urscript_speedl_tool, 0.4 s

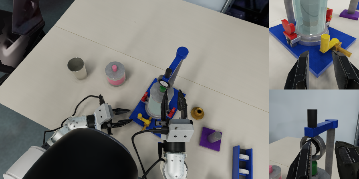R 95 450 185, 1 -24 97, 100 -1 -1, 28. L -22 646 186, 95 19 24, 25 -3 -97, 29. Camera 697, 0 92 40, 100 0 0

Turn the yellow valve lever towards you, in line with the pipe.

speedl(in_tool([0.020, -0.016, 0.018, -0.01, 0.08, 0.00]), a=5) # right
rq_move(168) # right
speedl(in_tool([0.001, 0.008, 0.009, -0.02, 0.02, 0.04]), a=5) # left
rq_move(170) # left
